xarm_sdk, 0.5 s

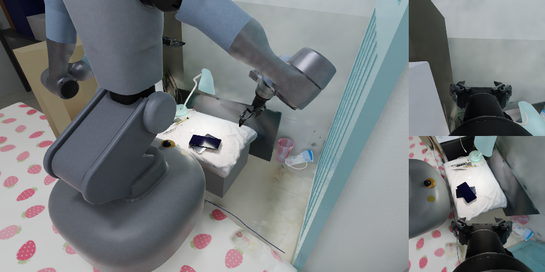R 353 -297 275, 10 30 -95, 95 -32 0, 104. L 542 214 496, 96 -14 -24, -15 -99 0, 104. Camera -499 -594 905, 66 41 -63, 53 -85 1
right.set_servo_cartesian([353.1, -297.4, 274.7, 179.8, -18.7, 71.6])
right.set_gripper_position(850)
left.set_servo_cartesian([541.8, 214.2, 495.7, -178.9, -76.4, -9.6])
left.set_gripper_position(850)

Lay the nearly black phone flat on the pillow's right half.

right.set_servo_cartesian([348.7, -233.6, 231.2, 180.2, -15.8, 83.9])
